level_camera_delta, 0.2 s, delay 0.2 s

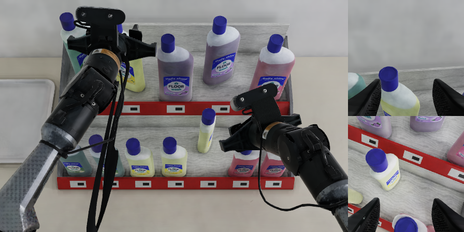R 152 734 374, -21 80 56, 93 0 36, 55. L -108 611 530, 10 41 90, 99 0 -11, 55. Camera 967, 0 88 48, 100 0 0

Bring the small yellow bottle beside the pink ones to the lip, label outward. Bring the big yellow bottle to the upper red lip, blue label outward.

R473505527504461501501 L482509512499509500501
